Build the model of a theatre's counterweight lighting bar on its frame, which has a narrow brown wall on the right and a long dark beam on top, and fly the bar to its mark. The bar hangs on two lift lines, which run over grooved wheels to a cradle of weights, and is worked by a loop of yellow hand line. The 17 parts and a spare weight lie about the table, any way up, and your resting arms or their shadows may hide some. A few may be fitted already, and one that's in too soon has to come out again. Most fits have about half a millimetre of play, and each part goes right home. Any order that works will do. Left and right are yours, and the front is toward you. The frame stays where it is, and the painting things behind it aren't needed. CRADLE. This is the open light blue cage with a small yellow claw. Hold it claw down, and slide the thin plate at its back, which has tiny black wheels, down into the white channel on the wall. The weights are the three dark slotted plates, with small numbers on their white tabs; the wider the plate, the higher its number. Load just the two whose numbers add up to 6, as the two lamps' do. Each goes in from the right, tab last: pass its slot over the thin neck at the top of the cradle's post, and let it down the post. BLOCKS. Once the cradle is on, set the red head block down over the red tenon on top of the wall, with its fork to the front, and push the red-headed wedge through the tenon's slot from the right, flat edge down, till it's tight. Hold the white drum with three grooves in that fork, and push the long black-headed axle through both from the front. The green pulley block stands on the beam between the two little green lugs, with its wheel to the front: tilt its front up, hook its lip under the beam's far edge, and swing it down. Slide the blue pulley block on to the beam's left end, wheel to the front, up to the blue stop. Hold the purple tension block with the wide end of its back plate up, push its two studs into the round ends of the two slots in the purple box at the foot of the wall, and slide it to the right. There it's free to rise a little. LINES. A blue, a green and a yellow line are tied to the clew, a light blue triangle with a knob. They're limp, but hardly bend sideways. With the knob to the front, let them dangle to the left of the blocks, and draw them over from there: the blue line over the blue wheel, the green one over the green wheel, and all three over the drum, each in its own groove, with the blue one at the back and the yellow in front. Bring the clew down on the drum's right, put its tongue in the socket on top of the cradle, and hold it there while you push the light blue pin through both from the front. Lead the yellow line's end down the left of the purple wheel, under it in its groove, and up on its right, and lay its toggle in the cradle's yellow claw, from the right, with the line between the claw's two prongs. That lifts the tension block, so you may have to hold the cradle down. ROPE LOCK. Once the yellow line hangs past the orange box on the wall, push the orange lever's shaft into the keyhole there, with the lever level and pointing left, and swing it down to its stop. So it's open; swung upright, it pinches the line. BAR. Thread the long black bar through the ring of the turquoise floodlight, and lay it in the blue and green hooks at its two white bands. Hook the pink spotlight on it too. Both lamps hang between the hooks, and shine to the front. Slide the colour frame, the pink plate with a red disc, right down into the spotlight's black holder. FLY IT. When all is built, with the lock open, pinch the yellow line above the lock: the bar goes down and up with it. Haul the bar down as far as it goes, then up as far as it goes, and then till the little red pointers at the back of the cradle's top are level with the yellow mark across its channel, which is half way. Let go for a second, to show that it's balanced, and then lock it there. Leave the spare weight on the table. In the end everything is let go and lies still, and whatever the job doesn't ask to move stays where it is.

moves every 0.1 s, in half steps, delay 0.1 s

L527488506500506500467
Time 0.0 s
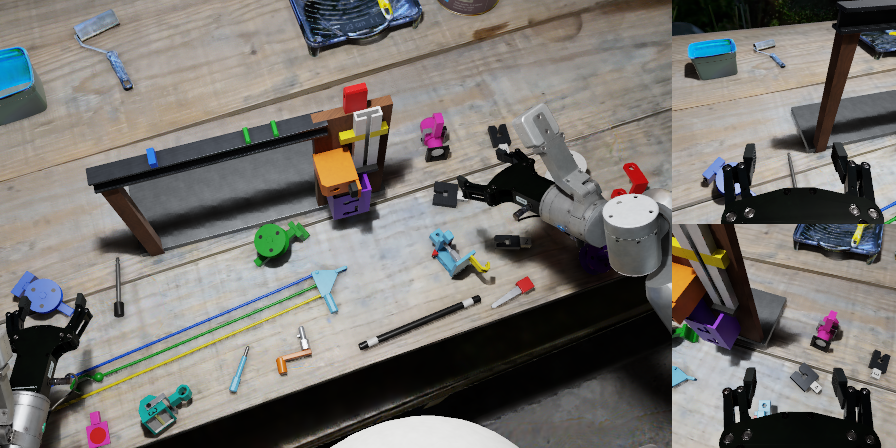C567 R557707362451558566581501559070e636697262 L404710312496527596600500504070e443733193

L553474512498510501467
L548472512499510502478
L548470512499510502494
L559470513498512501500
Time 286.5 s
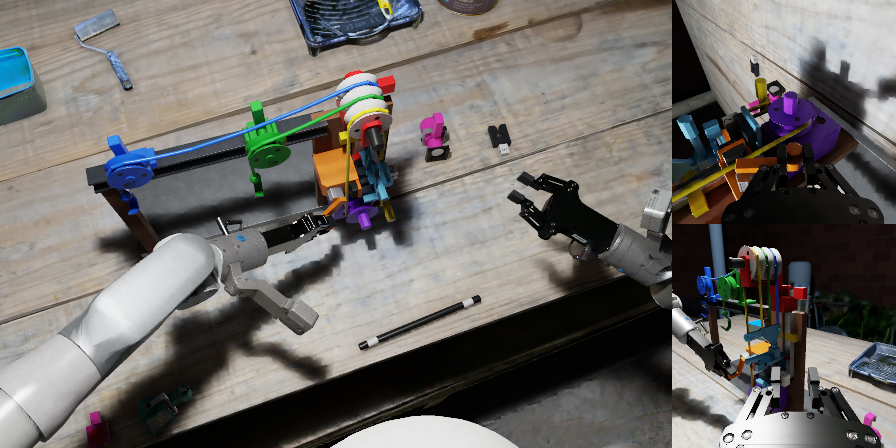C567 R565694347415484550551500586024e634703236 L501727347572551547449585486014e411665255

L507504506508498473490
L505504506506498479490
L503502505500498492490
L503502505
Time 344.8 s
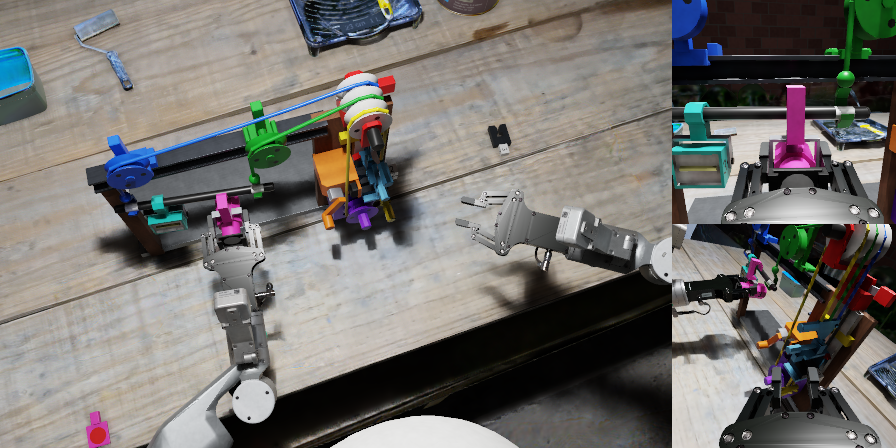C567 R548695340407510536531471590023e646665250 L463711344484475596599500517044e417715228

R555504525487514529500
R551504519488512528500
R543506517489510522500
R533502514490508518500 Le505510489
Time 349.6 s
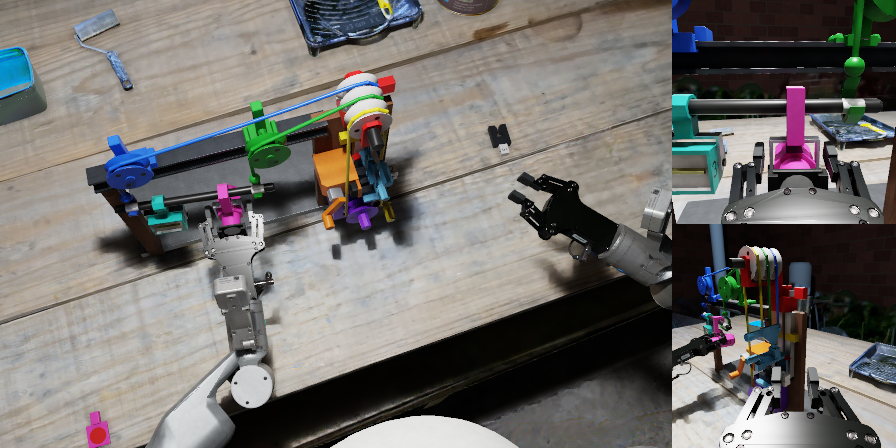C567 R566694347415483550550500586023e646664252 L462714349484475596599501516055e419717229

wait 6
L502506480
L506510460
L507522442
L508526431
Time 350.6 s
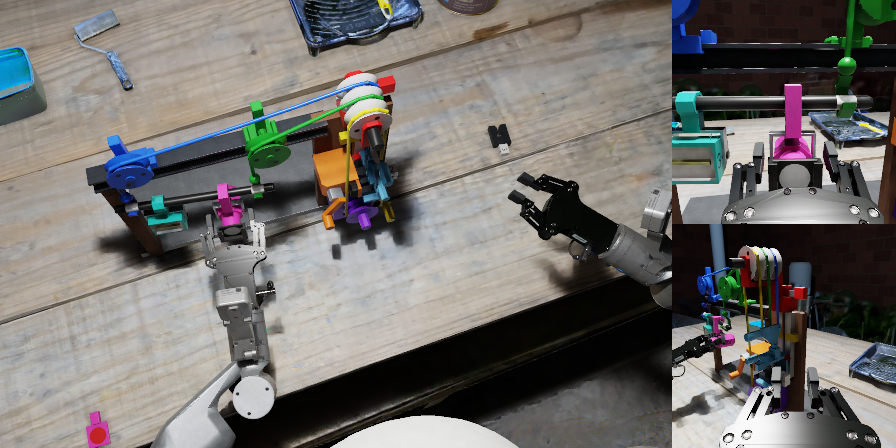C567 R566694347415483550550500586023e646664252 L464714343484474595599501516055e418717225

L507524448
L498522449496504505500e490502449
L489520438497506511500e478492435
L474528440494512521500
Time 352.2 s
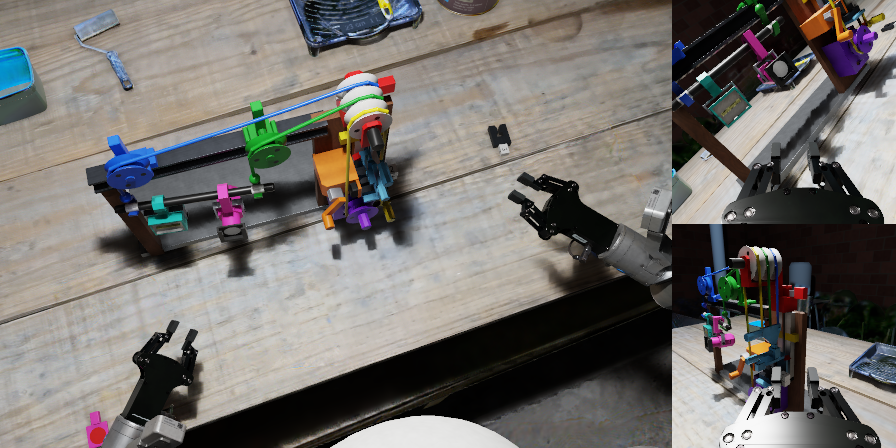C567 R566694347415483550550500586023e646664252 L445728304542500591571563467025e396676189

L460510467495518532500
L459512469495518532500
L461510471495518532500
L462510474495518532500
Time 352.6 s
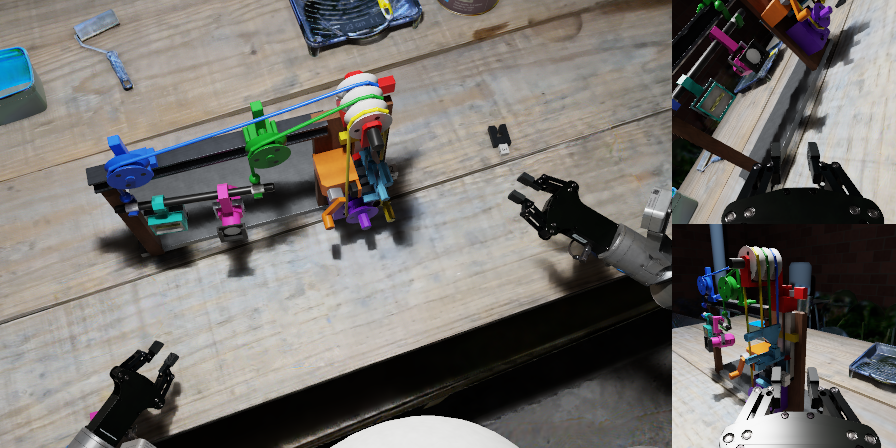C567 R566694347415483550550500586023e646664252 L438732297554515583549575455025e397668185

L464508473495520532500
L464508475495520532500
L463508476497518532500
L466508479497518532500
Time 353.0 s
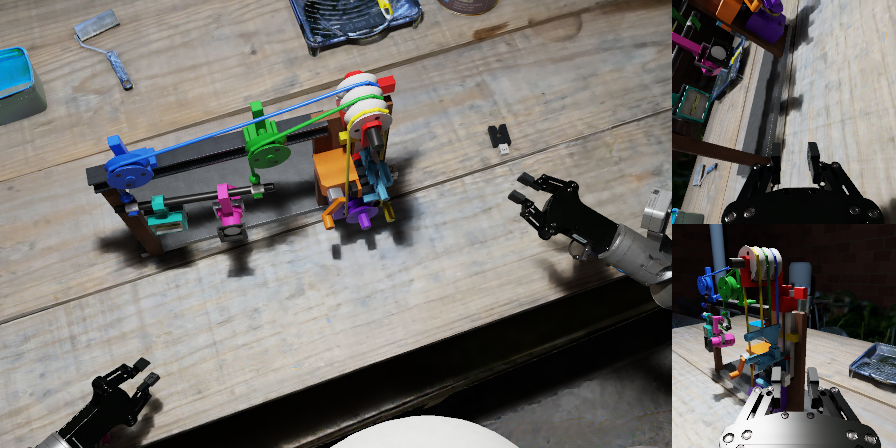C567 R566694347415483550550500586023e646664252 L432734291561531573523581446025e397663183

L468508480495520530500
L468506482495520530500
L468508482495518532500
L471508485495518532500
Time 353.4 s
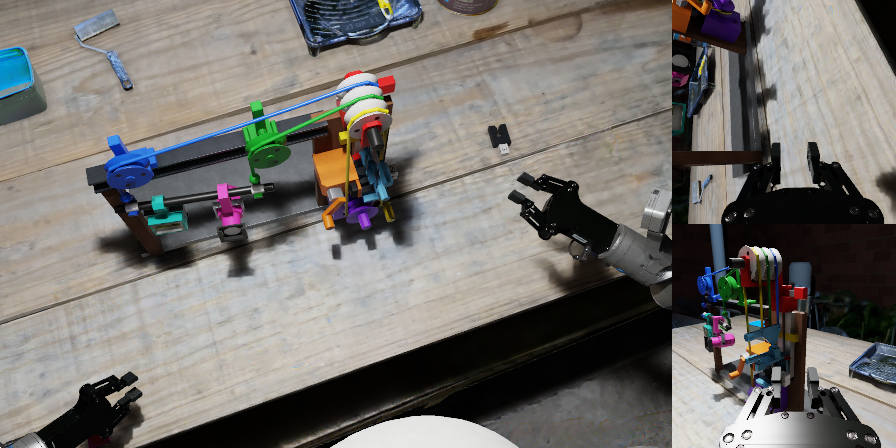C567 R566694347415483550550500586023e646664252 L426737286562549562496580440025e398661181

L473508486495520530500
L472506488497520530500
L474506490497520530500
L478506491495520530500
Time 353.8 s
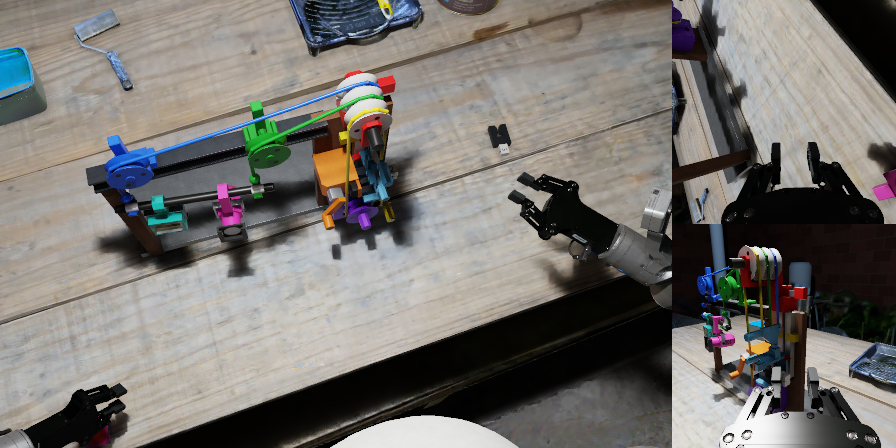C567 R566694347415483550550500586023e646664252 L421740282558565550469574440025e398661181

L478508491495520530500
L481508494495520530500
L483508495495520530500
L484506497496522528500
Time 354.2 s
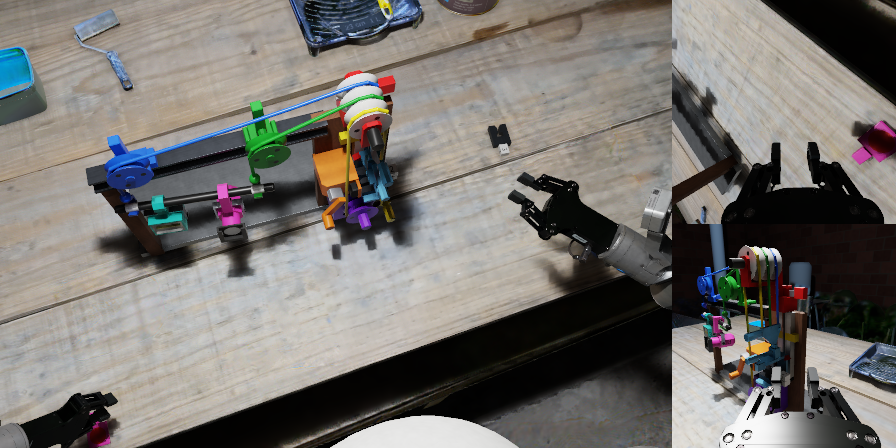C567 R566694347415483550550500586023e646664252 L416744279546581537442559443025e397663183

L482506497496522528500
L484506499495520530500
L484508497495520530500
L487508500495522530500
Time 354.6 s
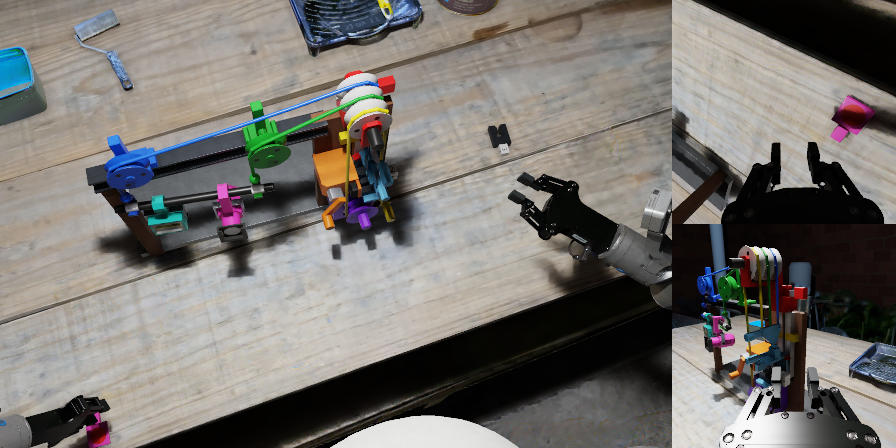C567 R566694347415483550550500586023e646664252 L412746278534590528425543450025e397665185

L485508500495522530500
L487508502496522528500
L487508500496520528500
L497502503499512516500
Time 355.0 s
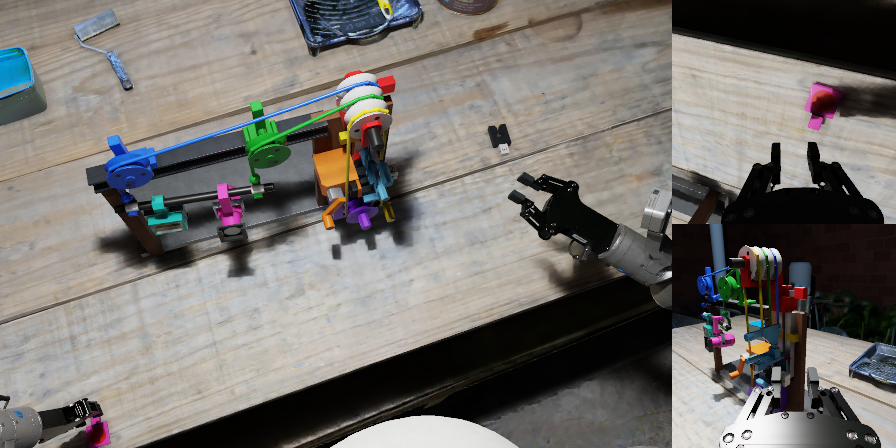C567 R566694347415483550550500586023e646664252 L408748277516597519410522462025e396668188

L497502503498512514500
L489506501496514520500
L493506504497514518500
L493504502497514518500
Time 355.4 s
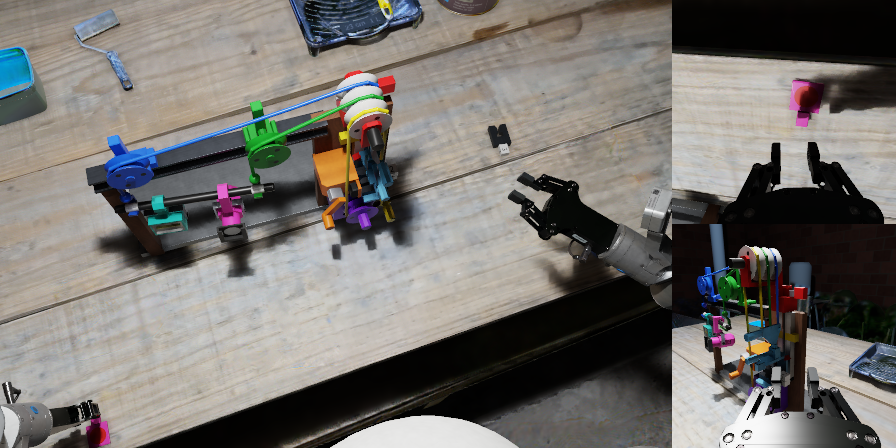C567 R566694347415483550550500586023e646664252 L406750277506599516406511469025e395670190

L493506502498514520500
L494508500497514518500
L498506499497508510500
hold
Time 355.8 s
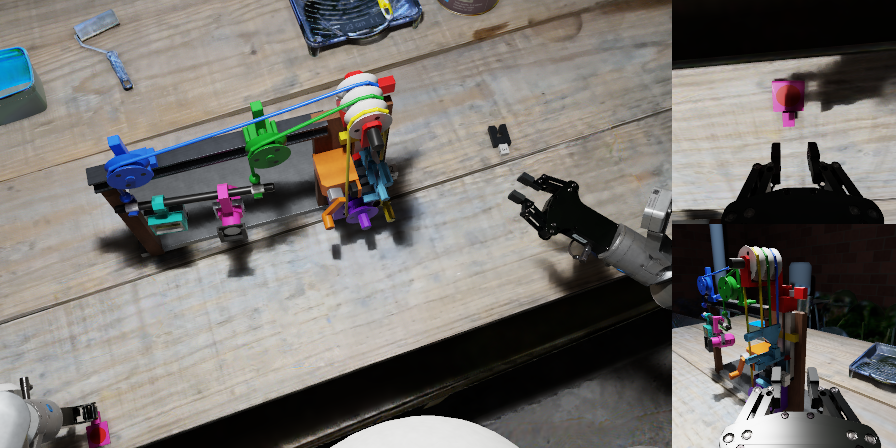C567 R566694347415483550550500586023e646664252 L404751277495599514403499477025e395672192

hold
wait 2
L501522504497498497500
L500538506495498494500
L503542503496498493500
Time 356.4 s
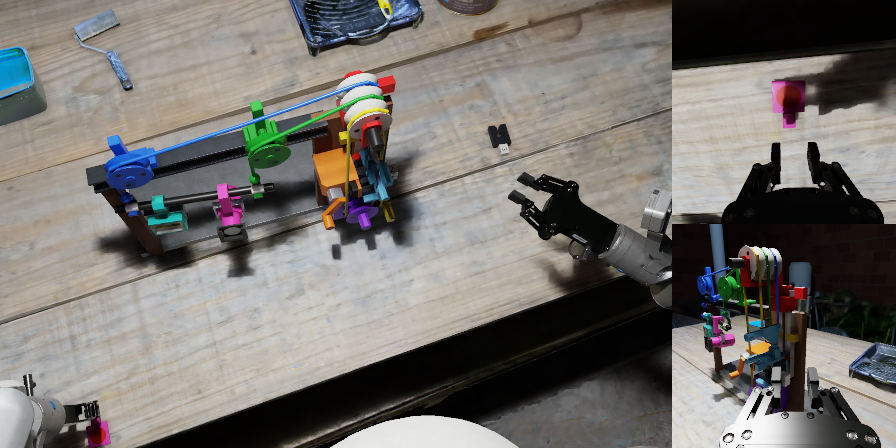C567 R566694347415483550550500586023e646664252 L404755278497599512403500476025e395675194

L502536499495498494500
L502530499
L502526499
L502522499
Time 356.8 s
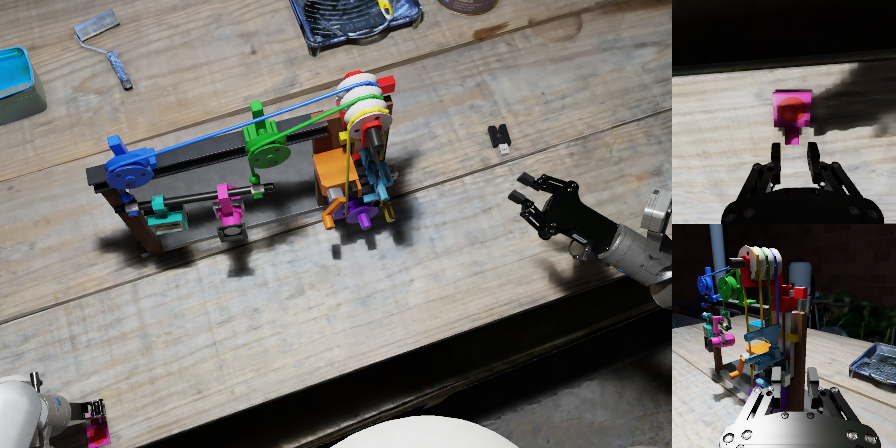C567 R566694347415483550550500586023e646664252 L404760278498599511403501475025e395677196

L502516499
L502514499
L502516499
L502518499
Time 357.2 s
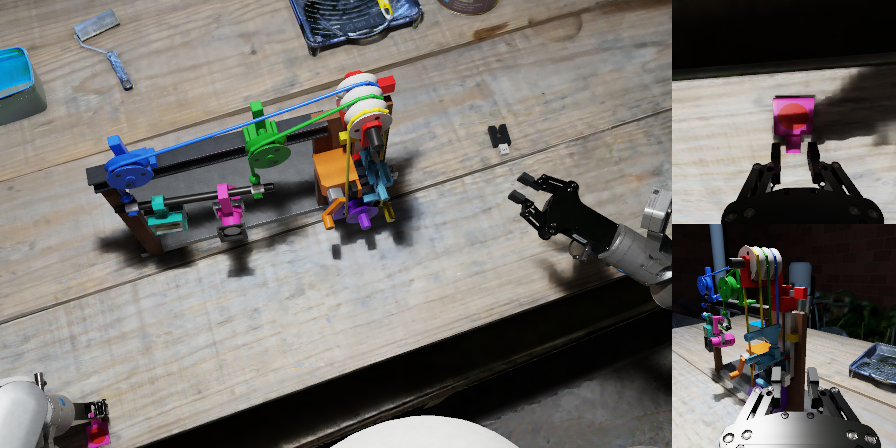C567 R566694347415483550550500586023e646664252 L404763279498599511403501475025e395678196

L502514499
L502508499499500498476
L501504498499500498476e498492501
L501502496500500500487e498490501
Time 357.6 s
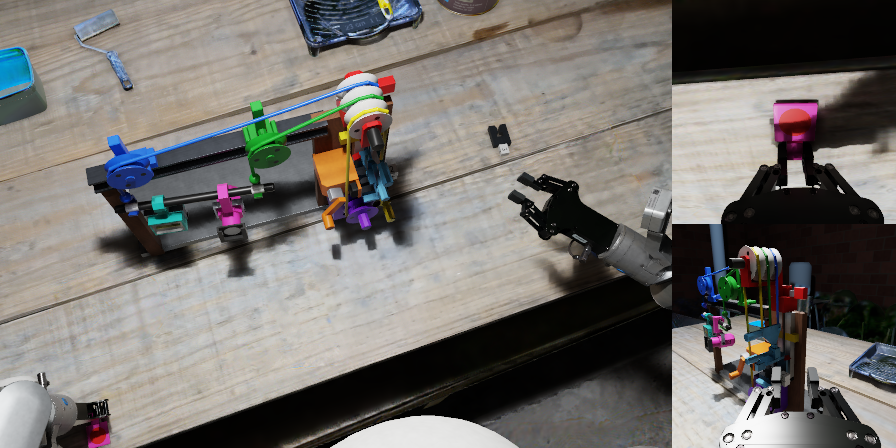C567 R566694347415483550550500586023e646664252 L404764279499599511403502475013e395679197

L501502498500500500488
L501502496498500499488
L501502498498500499488
hold
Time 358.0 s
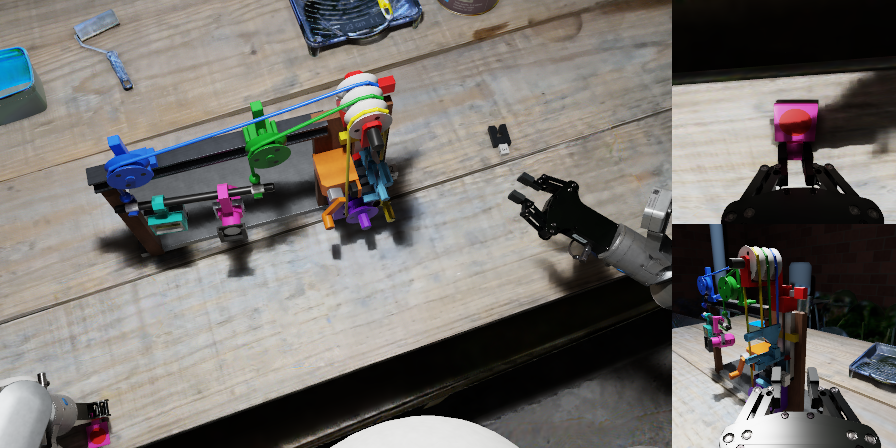C567 R566694347415483550550500586023e646664252 L404764279499599511403502475013e395678197

hold
hold
hold
L503476503
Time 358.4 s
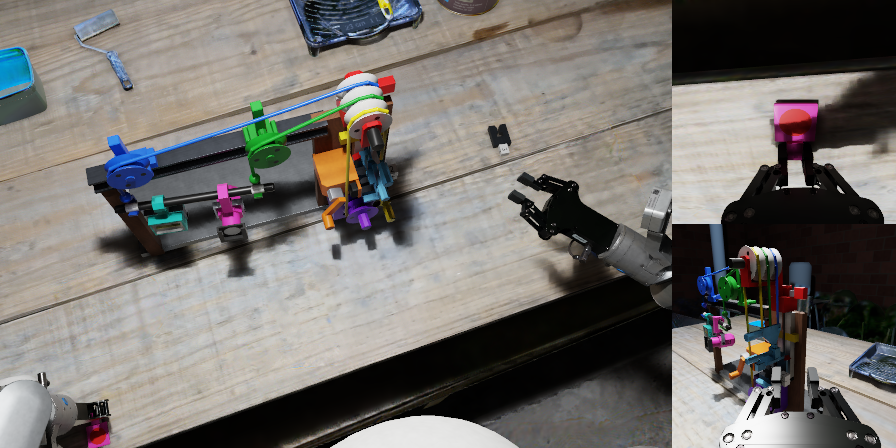C567 R566694347415483550550500586023e646664252 L404764279499599510403502475013e395678197

L506450508502500501490
L516446538518502503490
L526458560529502507490
L526474545524500505490
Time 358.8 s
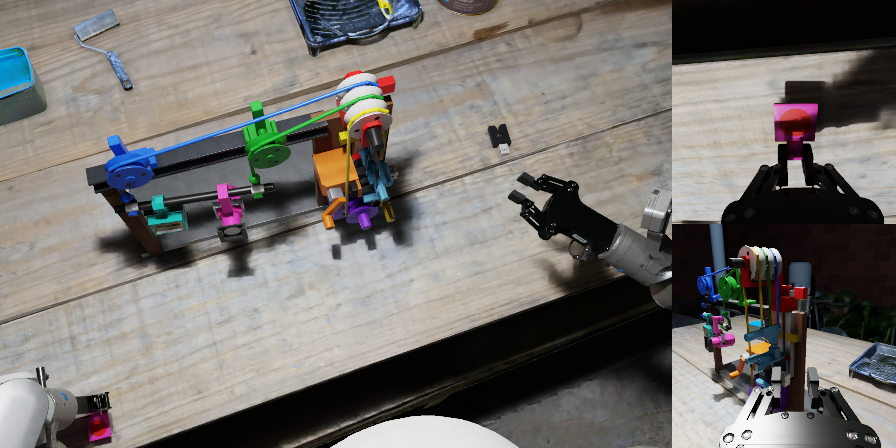C567 R566694347415483550550500586023e646664252 L408756285497598520403502476013e395677196

L529478542524500505490
L532474553527502506490
L534476548524502505490
L536472548524502505490
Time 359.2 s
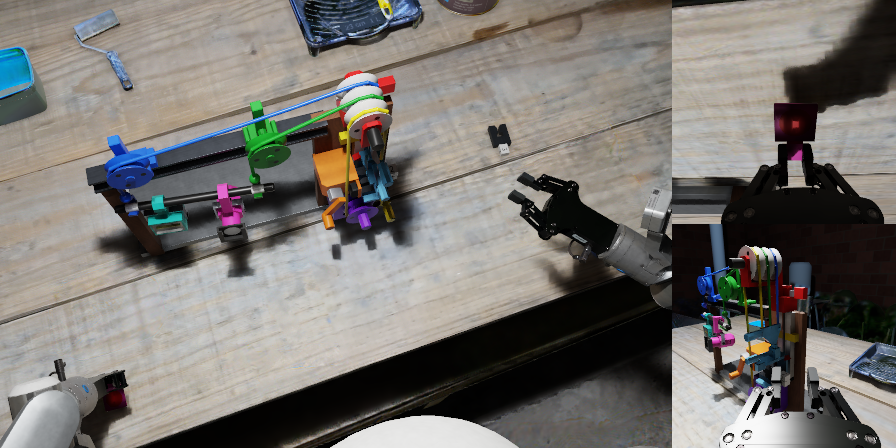C567 R566694347415483550550500586023e646664252 L414752294494593536403503477013e395677196

L538466553527502506490
L538468549525502506490
L543460553527502506490
L552448564536502507490
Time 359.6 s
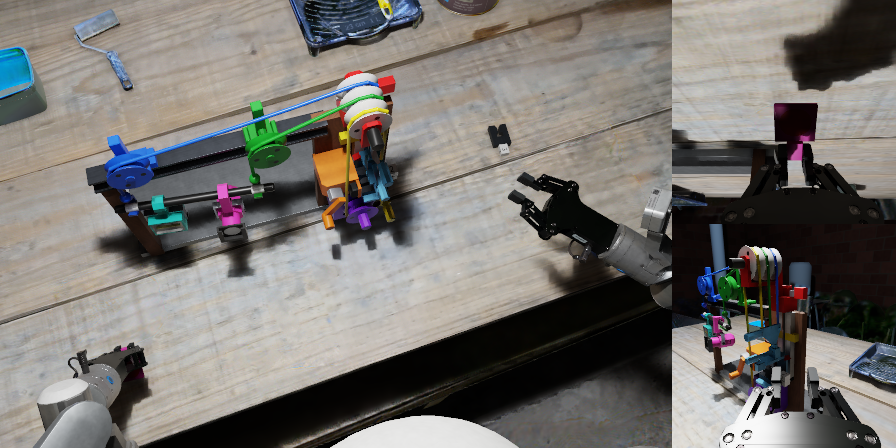C567 R566694347415483550550500586023e646664252 L421745305489584554403502478013e395680199

L560438566538504507490
L561438560536504507490
L562432556538502507490
L564432553538502507490
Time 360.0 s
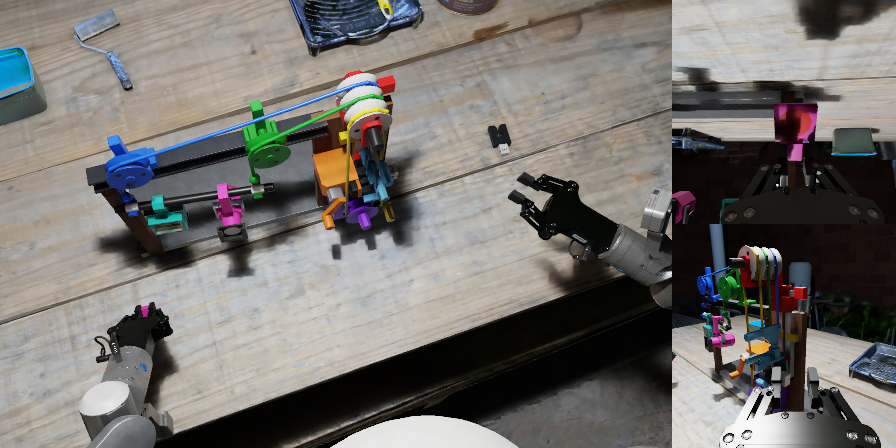C567 R566694347415483550550500586023e646664252 L432732318485564575402501480013e396685204

L567430547536504507490
L566428545536504507490
L567424541538504505490
L568422537536504505490e528554546
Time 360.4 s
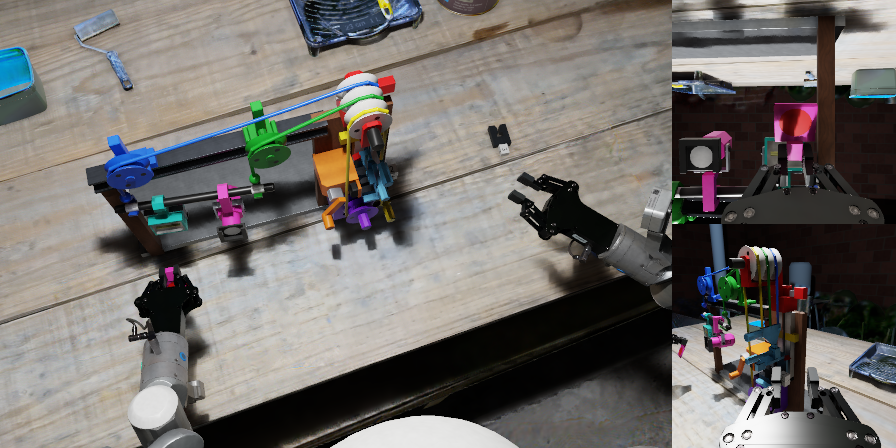C567 R566694347415483550550500586023e646664252 L444716328484540590402501482013e399694213

L569426535536504507490e534556548
L567426533536502505490
L565436532536502505490
L562438535538502507490
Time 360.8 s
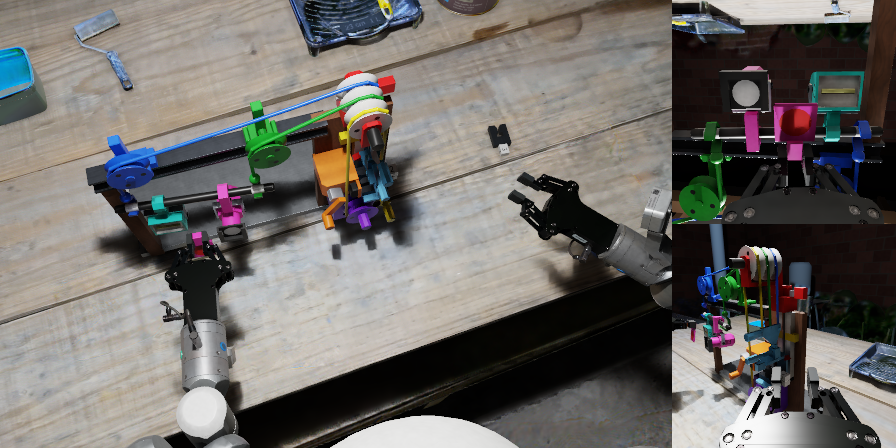C567 R566694347415483550550500586023e646664252 L457701335484513598401500483013e405703222

L540470527522502504490
L518498516508502500490e520524508
L505502512506500500490e516522496
L503510509
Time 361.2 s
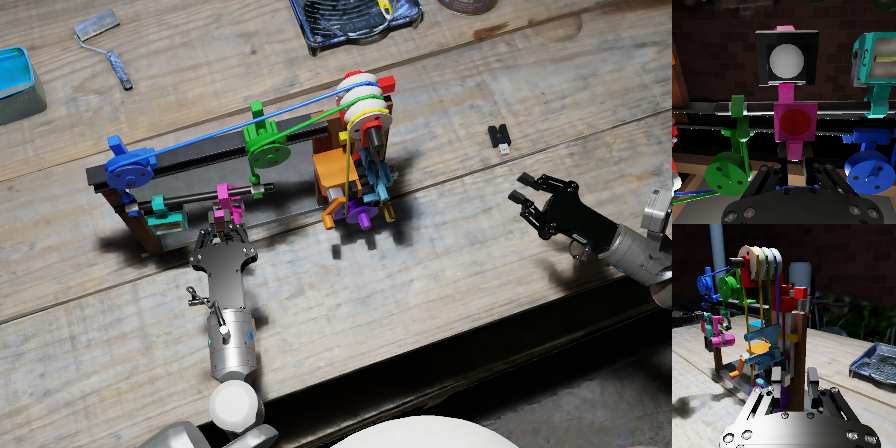C567 R566694347415483550550500586023e646664252 L463698339485502599401499485013e410708227

L503506509504500499490
L505504510
L504504507502500501490
hold
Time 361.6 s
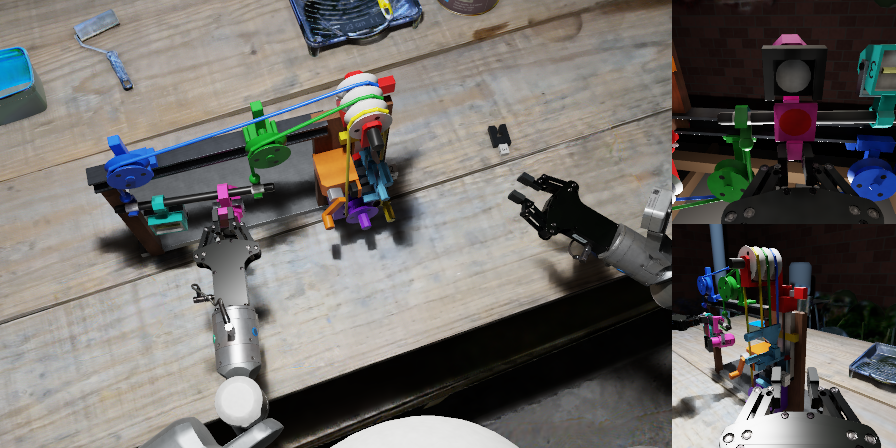C567 R566694347415483550550500586023e646664252 L464699341485500599401499485013e412710227

hold
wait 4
L501500498
L501502496498500499490
L501504496
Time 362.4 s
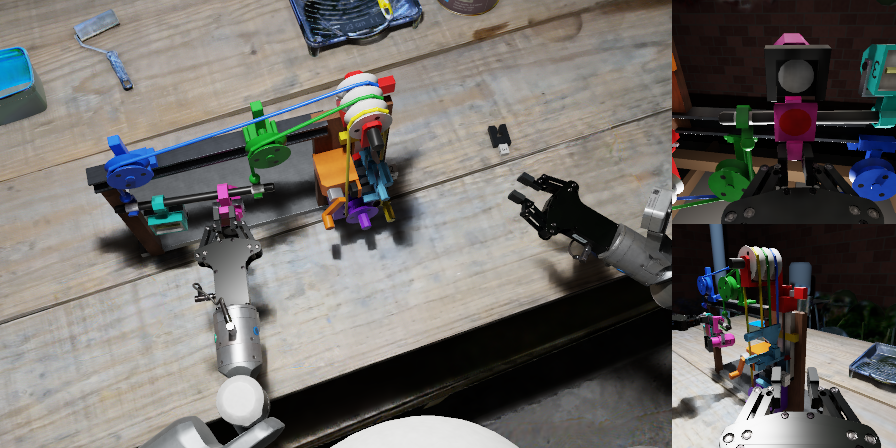C567 R566694347415483550550500586023e646664252 L464699341485500599401499485013e412710227

hold
L498506499
L498510499
L498512499
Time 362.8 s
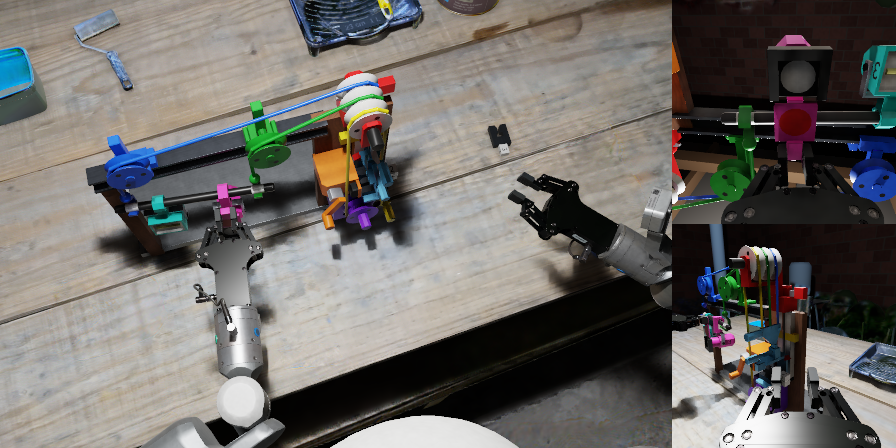C567 R566694347415483550550500586023e646664252 L464700341485500599401499485013e412710227

L498514499
L500514500
L501514498
L501510498
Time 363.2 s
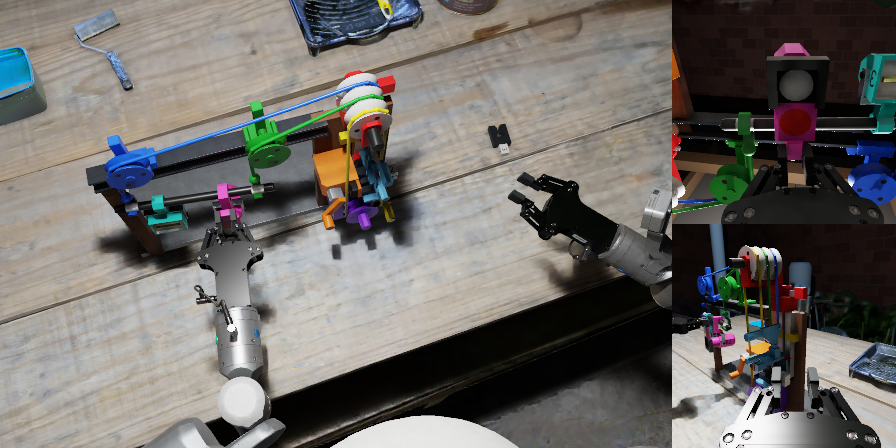C567 R566694347415483550550500586023e646664252 L464702341484500599401499484013e412710227

L501506498
L500504500
L500504500
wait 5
L498508499
